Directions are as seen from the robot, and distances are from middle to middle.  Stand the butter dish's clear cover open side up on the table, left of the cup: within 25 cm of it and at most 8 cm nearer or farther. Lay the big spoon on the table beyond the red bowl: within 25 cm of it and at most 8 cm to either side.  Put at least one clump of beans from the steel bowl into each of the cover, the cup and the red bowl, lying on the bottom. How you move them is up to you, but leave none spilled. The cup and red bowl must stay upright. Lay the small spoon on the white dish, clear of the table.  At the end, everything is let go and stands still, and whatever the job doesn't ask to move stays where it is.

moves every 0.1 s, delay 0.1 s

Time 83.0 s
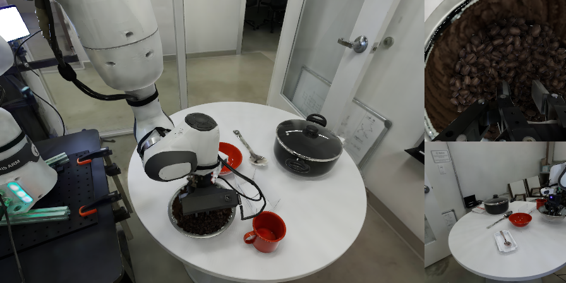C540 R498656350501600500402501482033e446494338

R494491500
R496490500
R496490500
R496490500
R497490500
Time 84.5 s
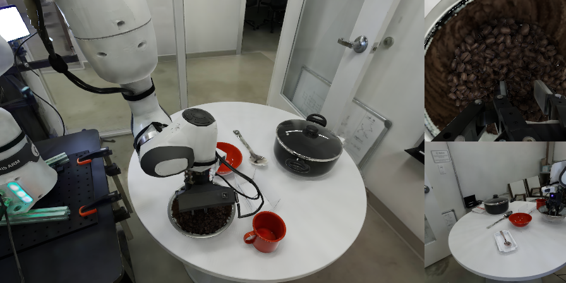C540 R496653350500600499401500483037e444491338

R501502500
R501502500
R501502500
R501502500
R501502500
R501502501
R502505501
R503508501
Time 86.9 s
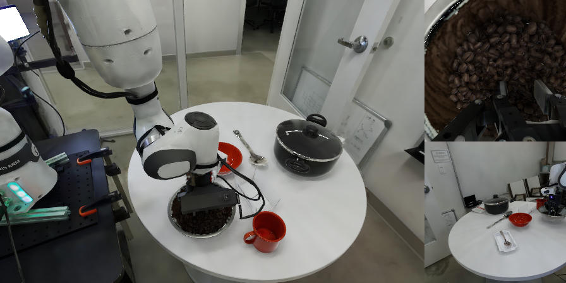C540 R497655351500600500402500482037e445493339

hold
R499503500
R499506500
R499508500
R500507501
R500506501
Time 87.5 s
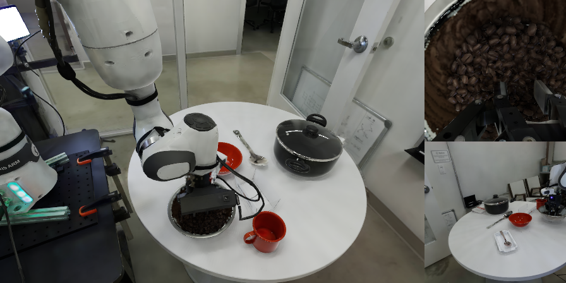C540 R497656350500600500402500482037e446493339

R500505501
R500505501
R500505501
R500505501
R500505501
R499504500
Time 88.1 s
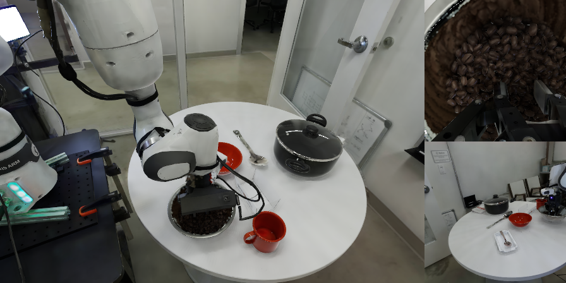C540 R498656350500600499402500482037e446494339

R499504500
R499504500
R499504500
R499504500
R499504500
R499504500
R499504500
R499504500
R499504501501500500494
R500504501501500500494
R500503501
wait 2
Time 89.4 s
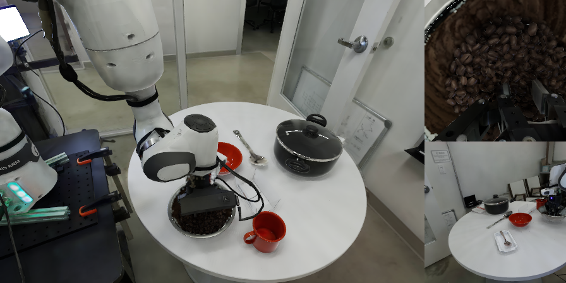C540 R497657351500600500402500482031e446494339

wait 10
R501502500500500500470
R501502500500500500470
R500502500500500500473
R499502500500500501475
R499502500500500501475
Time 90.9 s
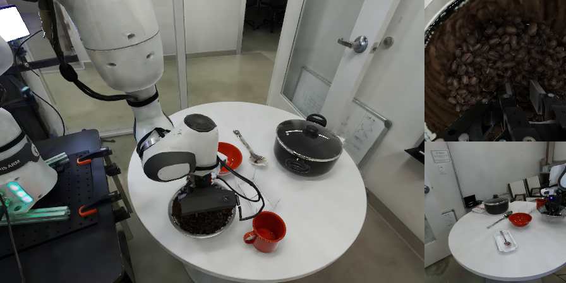C540 R498657351500600500402500482025e445493339

R499502500500500501475
R499502500
R499502500
R499502500
R499502500
R499502500
R499502500
R499502500
R499502500
R499502500
R499502500
R499502500
R499502500
R499502500
R499502500
R499502500
R499502500
R499502500
R499492500
R499482500
R499462500
R499442500
R504424495500497501490
R507413490499494501490
R500430489499494501490
R505448484498491502490
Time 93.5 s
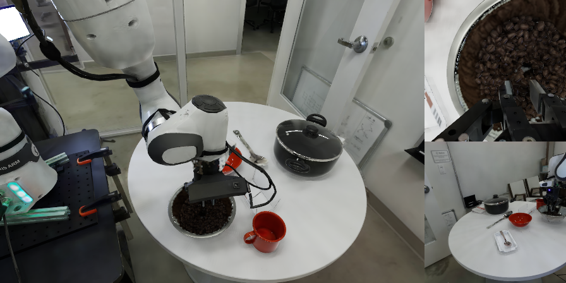C540 R504642351502600501402502482025e439486336

R512466483498488502490
R520477483499485503490
R532482481499484502490
R539486481500484502490
R542491482500484502490
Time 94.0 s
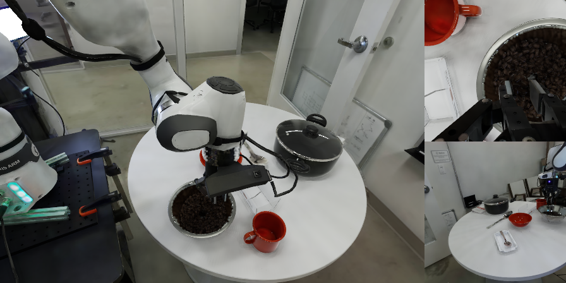C540 R512632346502600499405502470025e435482334

R544494482501483503490
R545495482501483503490
R546495483501483503490
R544495483501485502490
R539495485501486502490
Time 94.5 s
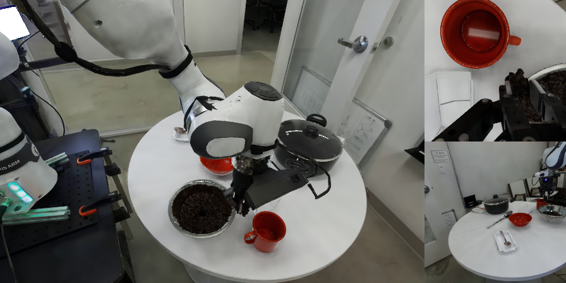C540 R528632339502600499411501454025e440490330

R533495487501488502490
R527494489501489502490
R522493491501491502490
R517494492500493502490
R513494493500494502490
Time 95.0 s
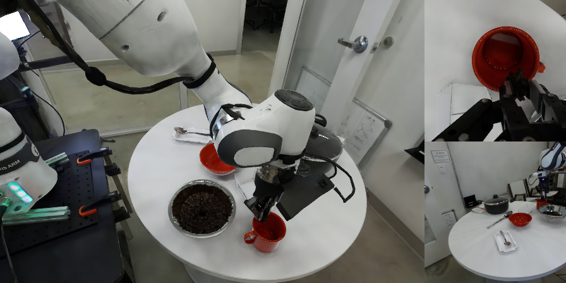C540 R540633335502600500416501445025e445497328

R510494494500495502490
R509494494500495502490
R508493495500496502490
R508493495500496502490
R506492496500496502490
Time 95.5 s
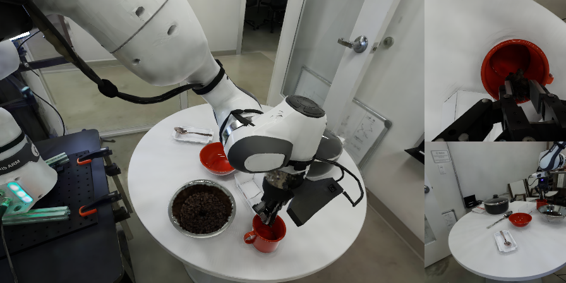C540 R544635334502600500417502444025e448501327

R503491497499496502490
R501490497499496502490
R499489498499496502490
R499489498499496502490
R498488498499496502490
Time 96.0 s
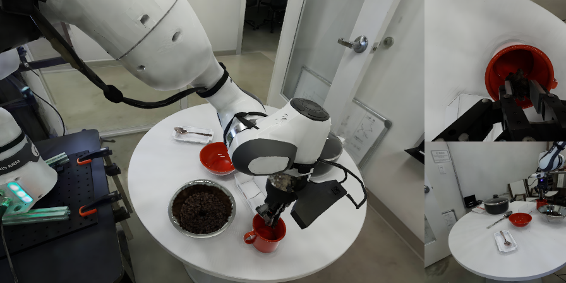C540 R546636333501600501418502443025e449503326

R498489498499497502490
R498491498
R497493497
R497495498
R497497498
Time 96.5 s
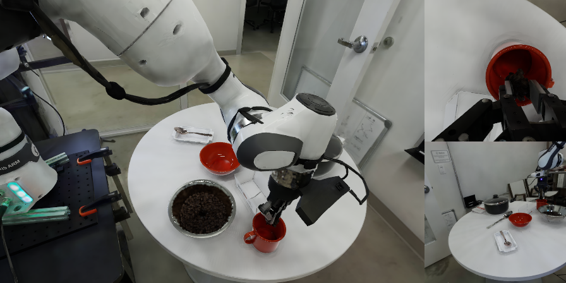C540 R546634333500600500419500441025e448503327

R497499499
R497500500
R496500501
R497500501
R497500501
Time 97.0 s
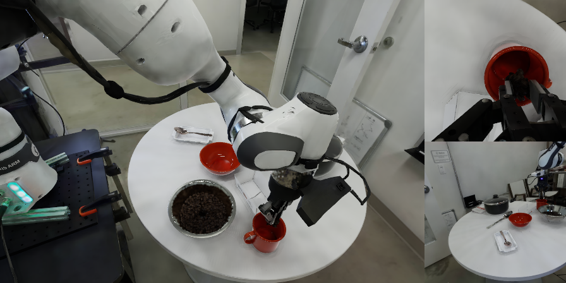C540 R546633332499600500419499441025e448502326

R498500501
hold
hold
hold
hold
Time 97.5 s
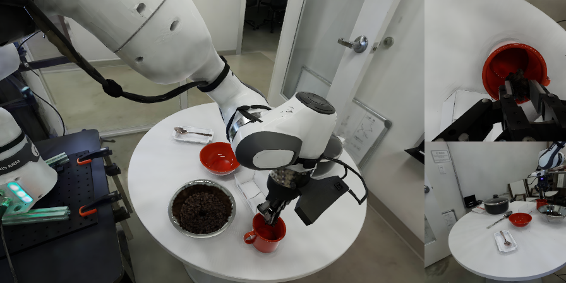C540 R545633333499600500420499441025e448502326

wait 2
R501510500
R502519500
R502529500
R504536499
R505538498
R507535498
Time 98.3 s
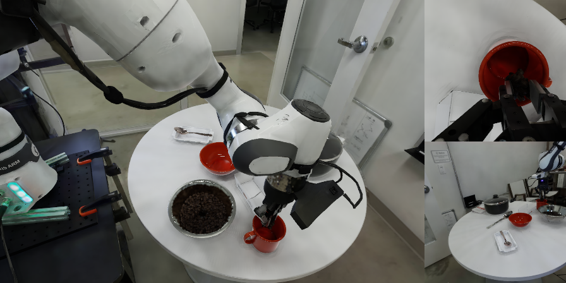C540 R543638333498600500420499440025e449504326

R509528498
R511523498
R513520498
R513519498
R513520498
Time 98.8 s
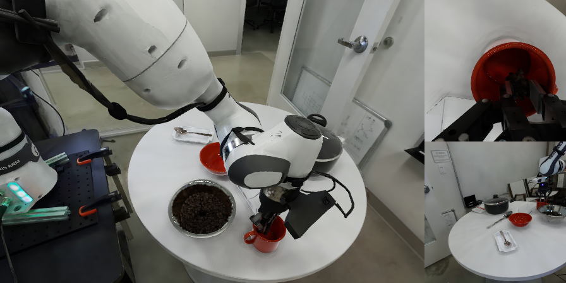C540 R542645333498600501420500440025e450508325

R512520498
R512520498
R512518498
R512515498
R512512498
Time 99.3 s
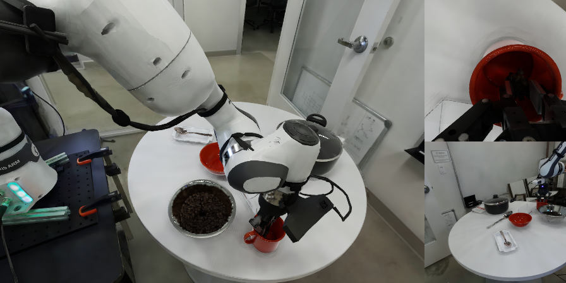C540 R542648333498600502420500440025e452510325

R512510498
R512510498
R510509498
R507507499
R504504499
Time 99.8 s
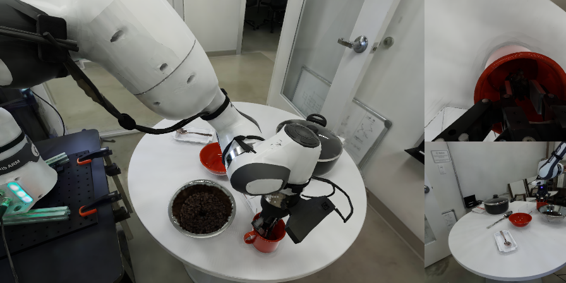C540 R544650333499600500420499440025e453512326

R502501499
hold
R499498499
R498498500
R498498500
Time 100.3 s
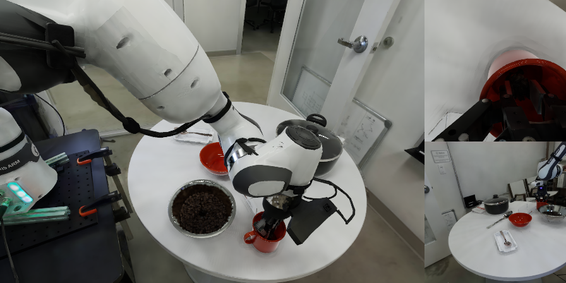C540 R546651332500600500419500441025e454514326

R497498500
R497498500
R497498500
R497498500
R497498500
R497498500501500500514
R497498500501500500509
R497498500501500500509
R498498501
R498498502
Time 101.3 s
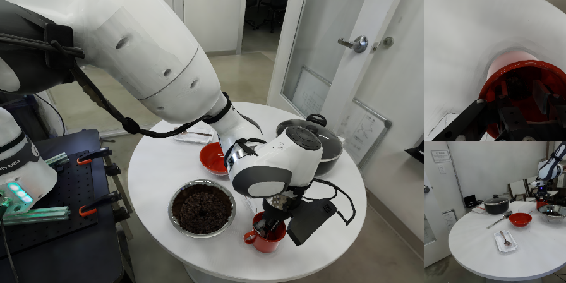C540 R546651332500600500419500441034e454514326

R498498503
R499499503
R499499502
hold
hold
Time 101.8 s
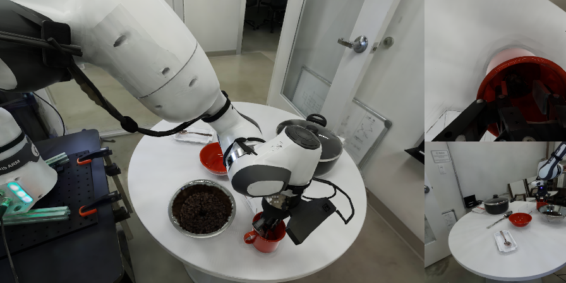C540 R545651332500600500419500441034e453513326

hold
hold
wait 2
R501491500500499500477
R500482500500499500477
R500469500500499500473
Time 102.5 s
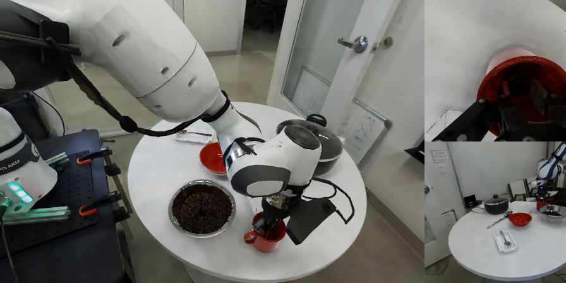C540 R545650332500600500419500441025e453512326

R498459499500500501483
R489447502500499502493
R481439506
R466451512500498503500
R455466517499498503500
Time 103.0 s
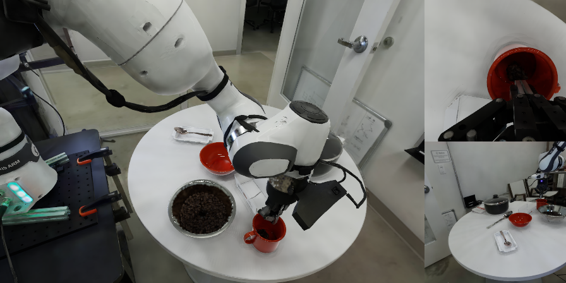C540 R546635334503600501419502441002e448503326

R447482519499498503498
R446493521
R448498521
R451500521500501500498
R452500521
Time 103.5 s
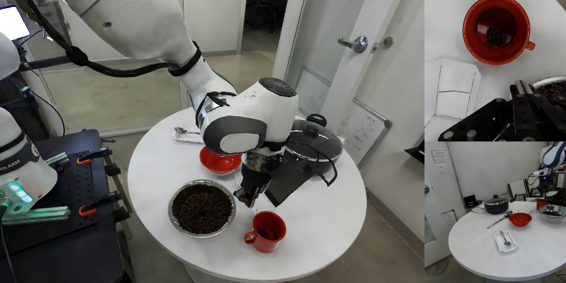C540 R529630341500600500422500438002e440490329

R454500520
R456500520499501499498
R457501520
R459502520498500499498
R461502520
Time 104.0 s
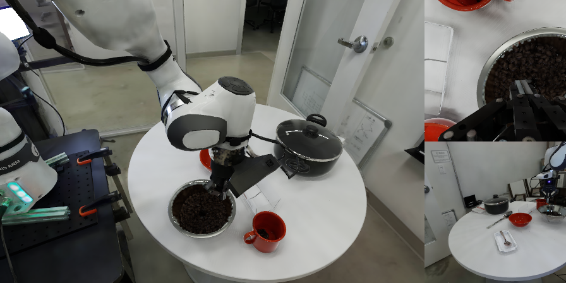C540 R511633350499600502422500437002e435484332

R464503518
R470503515497500498498
R477503511497500498498
R483501507497500498498
R490500505498500497498
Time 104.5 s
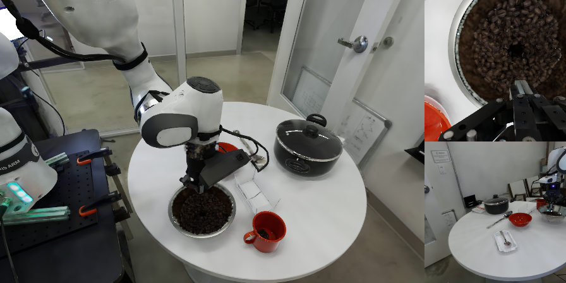C540 R496637357498600502423500436002e433481335

R495499503498500497498
R498499502497500497498
R500498501497501498498
R501498501497501498498
R502498502498501498498
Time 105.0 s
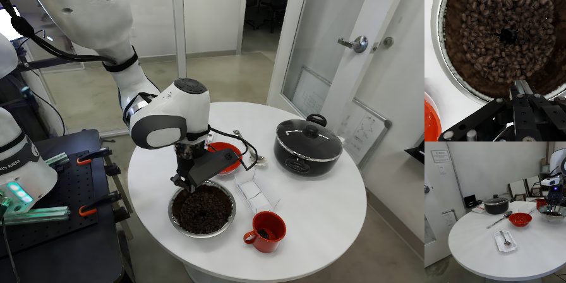C540 R490639360498600502424500436002e433480337

R503498501498500497498
R504498500498500497498
R506497499497501497498
R509496499497501498498
R511495498497501498498
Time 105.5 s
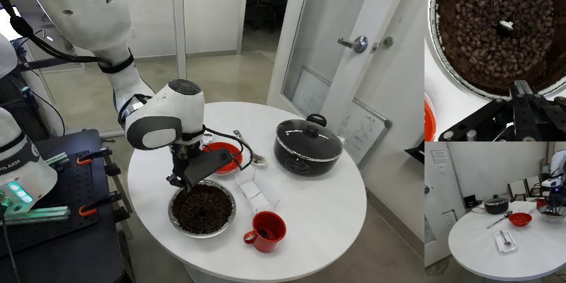C540 R487640361498600502424500435002e433480338

R511494498497501498498
R511494497497501498498
R511495497498501498498
R510495498
R509497498
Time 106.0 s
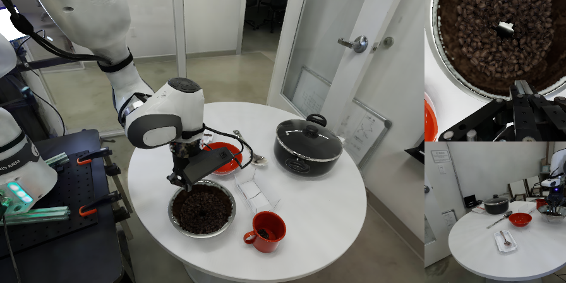C540 R488639361499600501423500436002e432479339

R506499499
R504501499
R501502500
R500503500
R499503500
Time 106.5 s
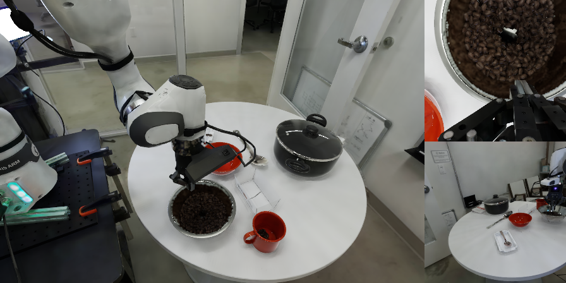C540 R490638360501600500423501436002e432479339

R499503500
R499503500
R500503500
R500502501
R500502501
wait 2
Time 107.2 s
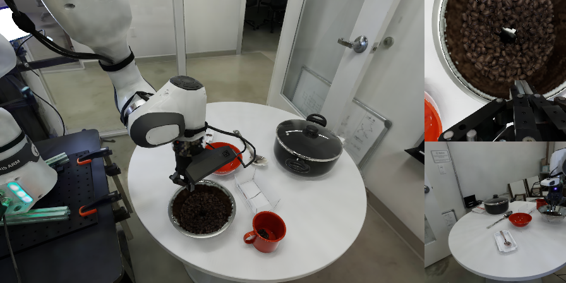C540 R490639360500600500423500436002e432479339

hold
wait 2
R500501501496499497498
R500503502493499494498
R501508503489499490498
R501510507487499487498
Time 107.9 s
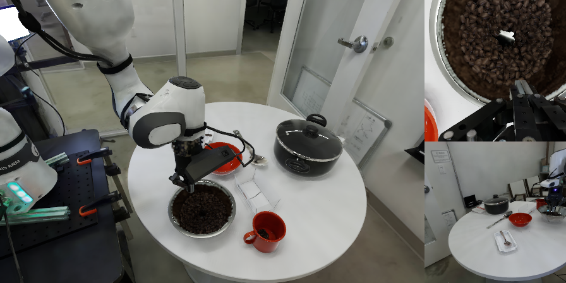C540 R490640359502600495424498435002e433480343

R500514508490499489498
R500517509495500492498
R501518506499500495498
R503517501500501497498
R503515499
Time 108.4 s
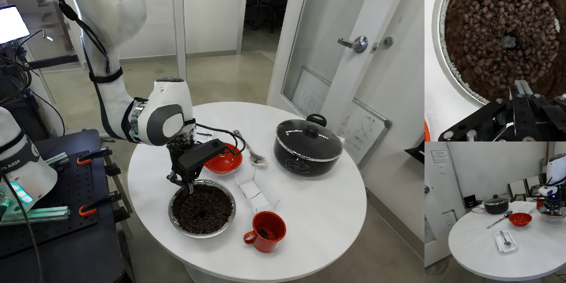C540 R489644361512598482425498434002e436483361

R503513500
R502512502502500498498
R502511503502500498498e508512515
R501511503
R500508504
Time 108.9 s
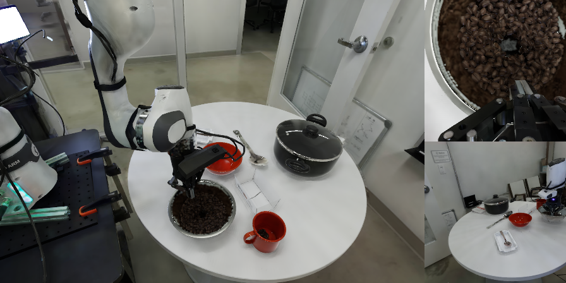C540 R490649360514597481424498435002e439487366

R500505504
R500502503503500499498
R500501502503500499498
R500500502503500499498
R500500503503500499498
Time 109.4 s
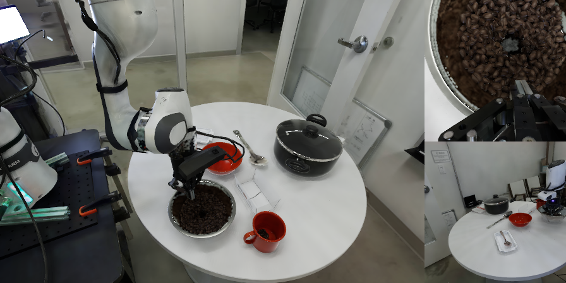C540 R490650361514597481424498435002e440488368

R499500502
R498501502
R498500501
hold
hold
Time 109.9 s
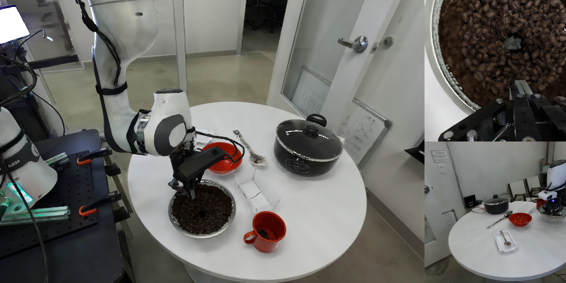C540 R490650361515597483424500435002e440489368

R499503500
R499506499
R499508499
R500510499
R503511498
R504510498
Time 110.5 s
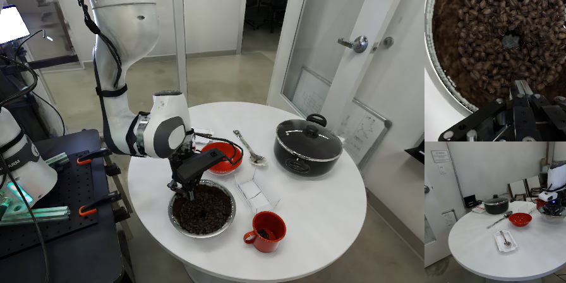C540 R489652361514598483424500435002e441490369

R505508499
R505506499
R505504500
R504502500
R504502500
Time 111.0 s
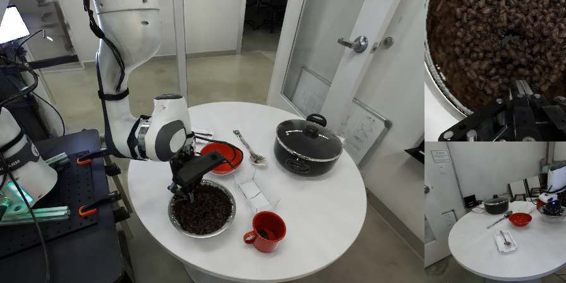C540 R490654361514598483424500435002e442492371

R504502500
R503501500
R502501500
hold
hold
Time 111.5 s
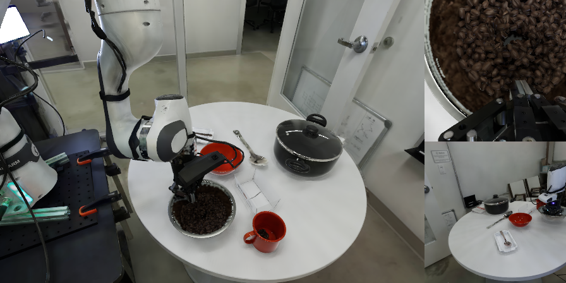C540 R490654361515597483424500435002e442492370

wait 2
R500489500
R500478500
R501471499501507500498
R501466497502514500498
R499469493503521501514
R495475491503524501500
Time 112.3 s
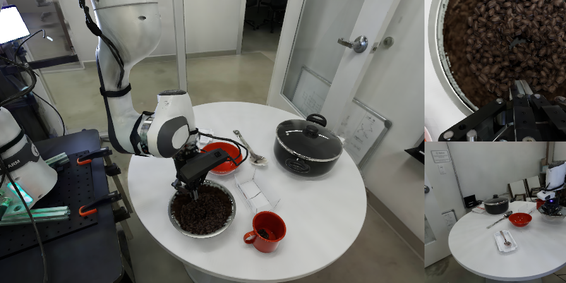C540 R493650361515597484419503441004e441490367

R492482491503525502500
R490487492503526502493
R490489494504527502495
R491490495504528502500
R491489494504528503506
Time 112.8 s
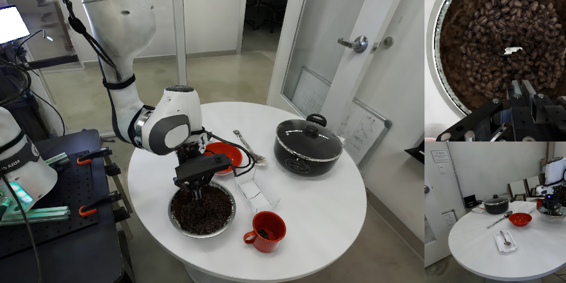C540 R495647359512598485405506468010e440486360

R491489494504528503500
R492488494504528502500
R493488494504528502500
R493489494504528502505
R493489495504528503505
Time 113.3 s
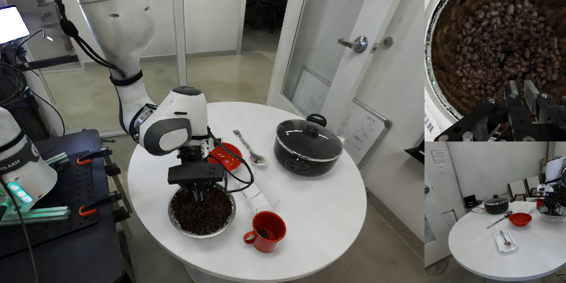C540 R496647357507599488400508502015e440485356

R494489495504528503505
R494489495504528503500
R495489496504528503505
R496490496504527502500
R496490496504527502505
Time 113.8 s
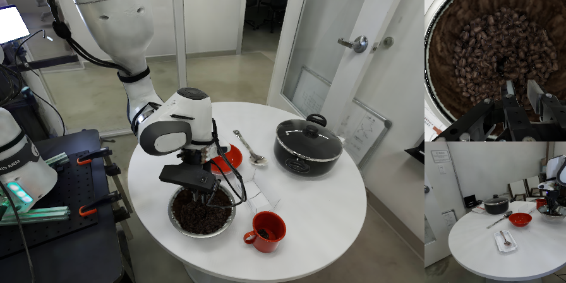C540 R497646355504600491407507536023e439485352

R496490496505527503500
R496490497505528503500
R496490497505528503500
R496490497505527503500
R495490498505526503500
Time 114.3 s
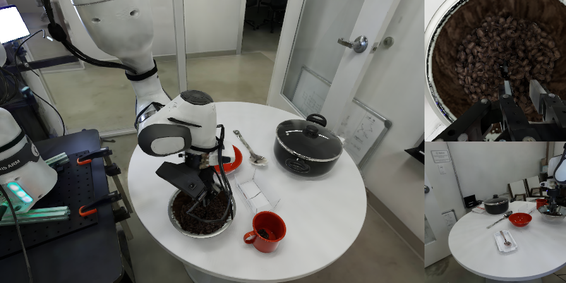C540 R499645353503600495424505565027e439485350

R494490499504521503505
R493491500504517503505
R492491502503511503500
R492491503503507503500
R492491503502504503500
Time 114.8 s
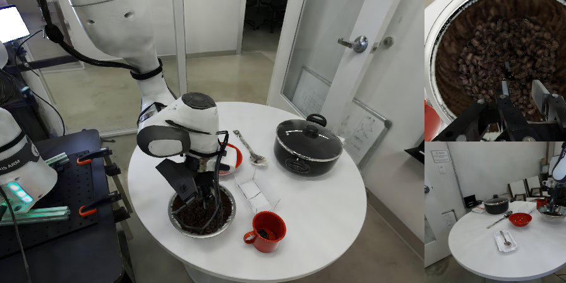C540 R500645352503600498440503580032e439485348

R492491502502503503500
R492492502501502503500
R491492502501502503500
R492492502501501503500
R493494501
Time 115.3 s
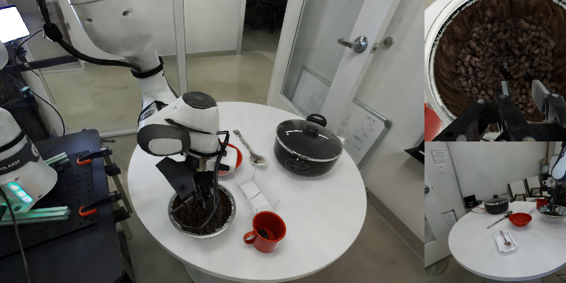C540 R500644353501600499443502582032e439484348

R494496500
R495499499
R496500499
R498501499
hold
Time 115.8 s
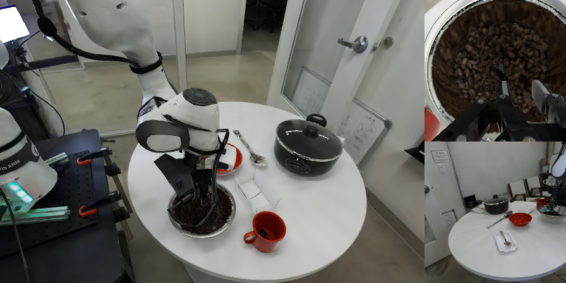C540 R498642353500600500443500582032e437483348

hold
hold
hold
hold
R500512498500503500500
R498521497500505500500
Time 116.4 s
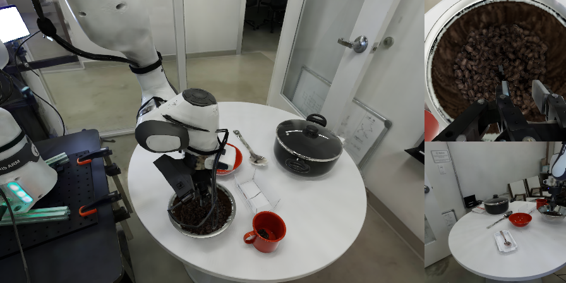C540 R498643353499600500443500582032e437483348

R497527496500505499500
R499531497500505499500
R501532497500504499500
R503529498500504499500
R506525498499503498500
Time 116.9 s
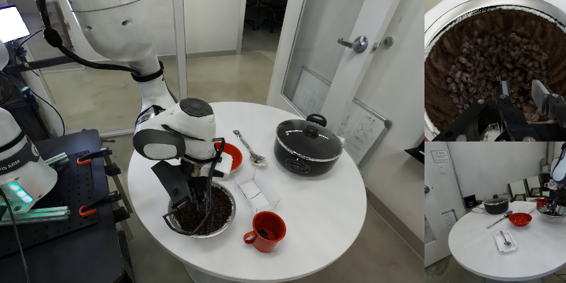C540 R495648352498600501445499583032e440486347

R509522498499503498500
R509521498499503498500
R509520499499503498500
R509520499499503499500
R508519499499503499500
